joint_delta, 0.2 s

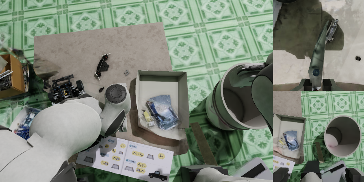R joints -3 -45 -4 -143 -4 99 40, 317 -357 439, 1 -2 -100, 1 -100 2, 78. L joints -42 16 4 -149 -4 166 -80, 345 49 61, 1 -1 -100, 100 2 1, 13. Camera 150 -1 989, 29 -2 -96, -8 -100 0

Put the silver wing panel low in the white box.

L439478543536542451405496
